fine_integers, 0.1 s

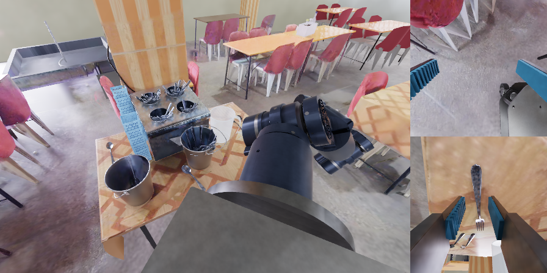R 41 -891 57, 35 -11 -93, 29 96 0, 29. L 334 421 35, 53 0 -85, 0 -100 0, 92. Base. Head -66 42. Camera 104 -71 765, 31 -67 -67, -91 -41 -1
4107,-89133,5699,3992,27369,-785,2857,33446,42051,3517,-30174,8,-8652,9181,0,0,0,-11604,7319

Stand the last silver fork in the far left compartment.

3920,-89169,3739,3520,27456,-629,2769,33454,42028,3514,-30179,22,-8643,9164,0,0,0,-11586,7322
